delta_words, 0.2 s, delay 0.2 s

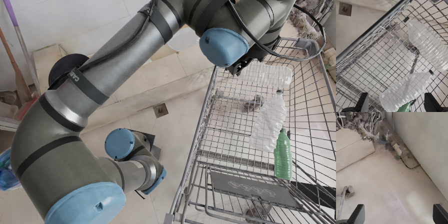R 800 516 201, 11 88 46, 98 -1 -21, 88. L 183 579 296, 10 99 2, 87 -10 49, 75. Camera 1360, -11 96 26, 99 11 0

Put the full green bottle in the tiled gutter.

L right 64 down 50 near 103 tipaway 2 cw 12 tipright 5 open 1
